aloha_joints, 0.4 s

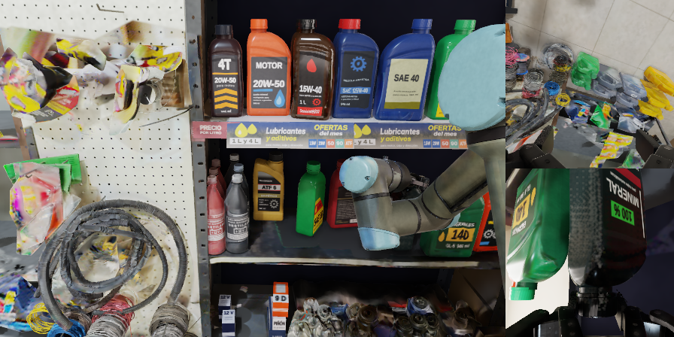R joints 86 -63 120 -202 -147 30, 575 -608 224, 39 -86 -32, 91 41 0, 41. L joints 73 -127 112 -104 -83 -14, 375 536 426, 48 -1 -88, 1 100 -1, 88. Camera -100 78 614, 87 -30 -39, -33 -95 0
[1.269, -2.209, 1.950, -1.809, -1.447, -0.249, 1.00, 1.501, -1.100, 2.088, -3.527, -2.566, 0.531, 0.47]

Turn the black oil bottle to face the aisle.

[1.269, -2.209, 1.950, -1.809, -1.447, -0.249, 1.00, 1.452, -1.127, 2.160, -3.708, -2.407, 0.369, 0.01]
